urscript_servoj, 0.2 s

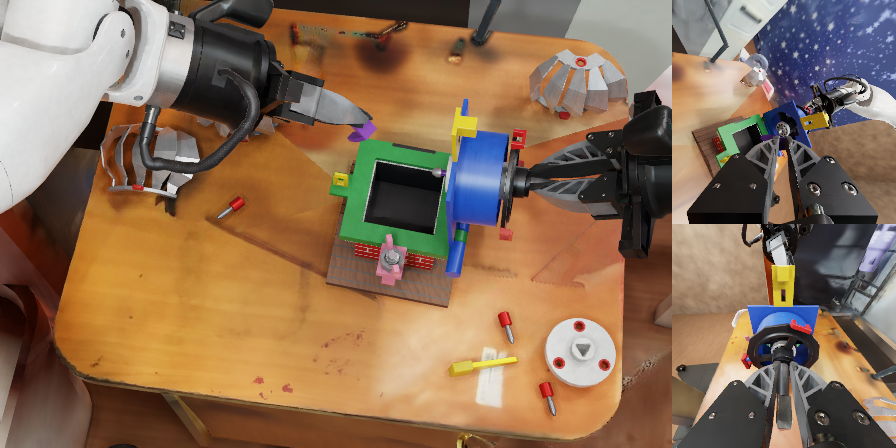R joints -27 -33 -8 -71 55 -16 47, 446 -173 171, 19 82 -54, 97 -22 0, 12. L joints 32 -63 -20 -51 -71 49 -52, 489 -4 219, -6 -89 -46, -49 -37 79, 6. Camera 95 19 924, 39 -1 -92, -2 -100 0
servoj([-0.4740, -0.5752, -0.1342, -1.2428, 0.9598, -0.2742, 0.8156]) # right
rq_move(218) # right
servoj([0.5659, -1.0983, -0.3443, -0.8944, -1.2473, 0.8625, -0.8992]) # left
rq_move(235) # left

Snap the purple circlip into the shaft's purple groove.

rq_move(255) # right
servoj([0.6060, -1.1035, -0.4026, -0.9130, -1.3352, 0.9106, -0.8269]) # left
rq_move(255) # left
